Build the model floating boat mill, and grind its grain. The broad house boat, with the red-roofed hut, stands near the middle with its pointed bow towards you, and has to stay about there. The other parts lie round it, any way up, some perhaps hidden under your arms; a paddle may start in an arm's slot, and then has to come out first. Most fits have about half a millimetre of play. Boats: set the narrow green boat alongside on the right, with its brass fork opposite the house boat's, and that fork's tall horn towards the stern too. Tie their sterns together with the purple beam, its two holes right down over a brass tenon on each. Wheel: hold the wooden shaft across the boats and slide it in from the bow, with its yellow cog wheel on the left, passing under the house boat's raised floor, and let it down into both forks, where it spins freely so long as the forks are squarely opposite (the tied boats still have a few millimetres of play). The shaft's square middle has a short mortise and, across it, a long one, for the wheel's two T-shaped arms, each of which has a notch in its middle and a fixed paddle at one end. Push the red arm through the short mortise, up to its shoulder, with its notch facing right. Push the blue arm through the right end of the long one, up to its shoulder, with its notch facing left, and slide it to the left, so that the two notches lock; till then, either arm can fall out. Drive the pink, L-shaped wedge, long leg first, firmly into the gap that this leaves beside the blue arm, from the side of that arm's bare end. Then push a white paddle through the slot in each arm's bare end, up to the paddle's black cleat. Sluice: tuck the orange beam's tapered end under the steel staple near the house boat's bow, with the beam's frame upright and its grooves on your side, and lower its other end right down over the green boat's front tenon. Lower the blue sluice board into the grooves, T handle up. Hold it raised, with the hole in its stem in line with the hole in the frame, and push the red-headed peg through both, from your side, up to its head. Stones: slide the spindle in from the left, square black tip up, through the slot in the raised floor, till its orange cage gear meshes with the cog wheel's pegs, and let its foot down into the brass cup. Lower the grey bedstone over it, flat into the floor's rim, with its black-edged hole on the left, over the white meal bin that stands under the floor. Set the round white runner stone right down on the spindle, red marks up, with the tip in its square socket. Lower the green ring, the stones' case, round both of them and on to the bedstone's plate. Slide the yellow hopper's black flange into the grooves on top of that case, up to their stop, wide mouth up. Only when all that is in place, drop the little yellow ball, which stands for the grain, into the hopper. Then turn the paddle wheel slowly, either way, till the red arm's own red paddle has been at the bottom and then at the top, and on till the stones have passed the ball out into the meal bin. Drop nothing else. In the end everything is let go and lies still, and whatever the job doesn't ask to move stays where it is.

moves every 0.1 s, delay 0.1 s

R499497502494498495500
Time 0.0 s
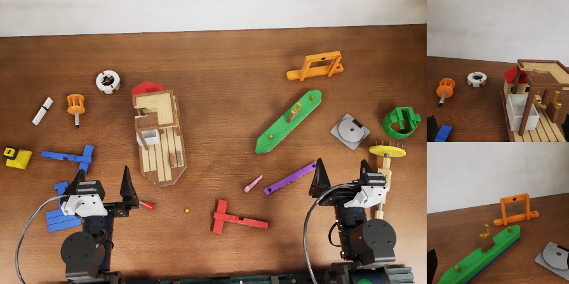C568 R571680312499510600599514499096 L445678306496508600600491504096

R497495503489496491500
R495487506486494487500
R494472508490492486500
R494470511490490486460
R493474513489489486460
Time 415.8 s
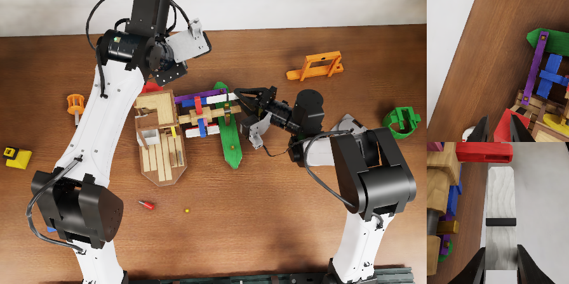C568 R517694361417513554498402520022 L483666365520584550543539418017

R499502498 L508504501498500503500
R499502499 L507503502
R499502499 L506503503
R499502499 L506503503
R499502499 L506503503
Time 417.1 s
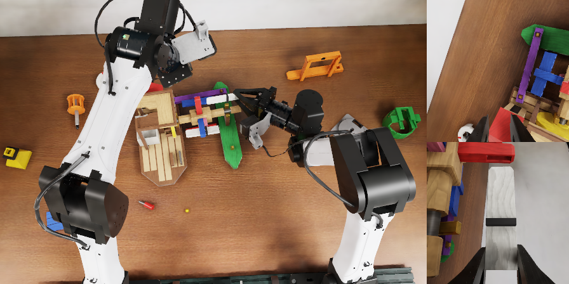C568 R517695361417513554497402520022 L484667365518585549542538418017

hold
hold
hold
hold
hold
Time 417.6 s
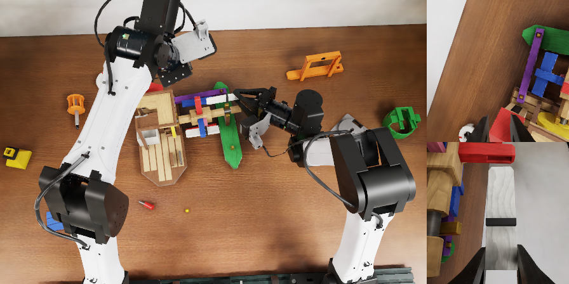C568 R516695361417513554497402520022 L484667366518585549542538418017

R497500500497501499490
R494501501493501497490
R492496502493501497490
R494484506499501498490
R496477508504501500490
R497477508506500500490
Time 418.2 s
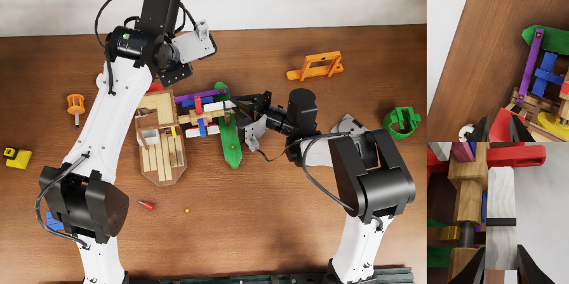C568 R515701359418525552493407535022 L484667366518585549542538418017

R498477508506500501490
R498477507506500501490
R498477507506500501490
R498477507506500501490
R498477507506500501490
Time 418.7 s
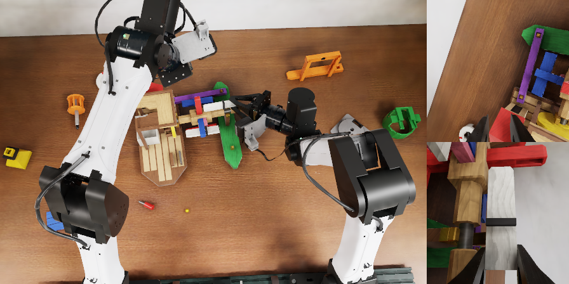C568 R515702359418526551492407535022 L484667366518585549542538418017

R498476507507501501490
R498476507507501502490
R499477507506500502490
R499477507506500502490
R499477507506500502490
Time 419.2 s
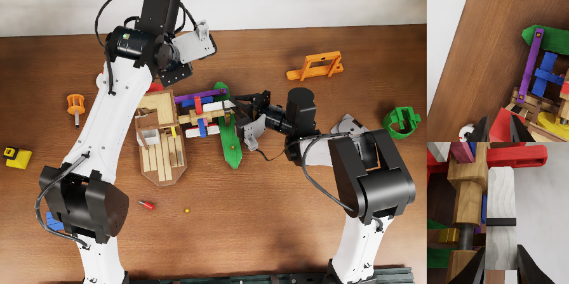C568 R514701359418526552492407535022 L484667366518585549542538418017

R499477507506500502490
R499477507506500502490
R499477507506500502490
R499478507506500502490
R499481505505500501490
R500489503
R500494501
R500495501
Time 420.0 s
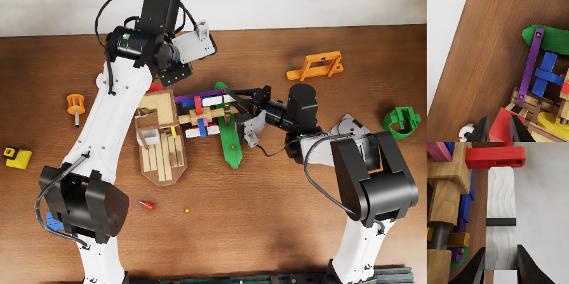C568 R514697361418523553493405531022 L484667366518585549542538418017

R500495501
R500495501
R500495501
R500496501
R500496501
R500498501
R500498501
hold
R499497501
R497495501501500501490
R497496501
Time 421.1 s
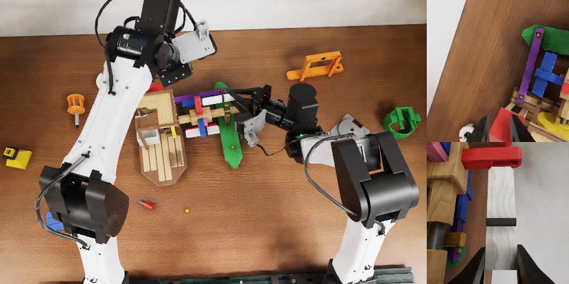C568 R514696361418522553493405530022 L484667366518585549542538418017

R498497501
R499497501
R499497501
R499497502
R499497502
R499497502
R500498501
R500498501
R500498501
hold
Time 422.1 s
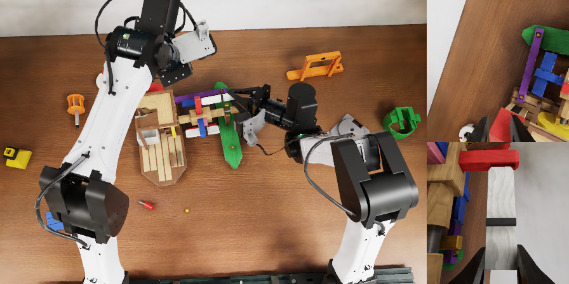C568 R513695361418522553493405530022 L484667366518585549542538418017

hold
hold
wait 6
R498500500
R496500499501500499490
R495500499
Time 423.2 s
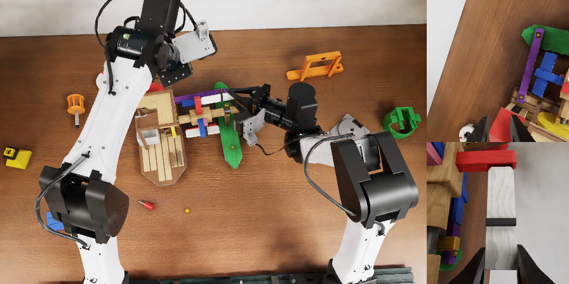C568 R513695361418521553494405530022 L484667366518585549542538418017

R496501499
R496501499
R496501499
R494501498
R492501498
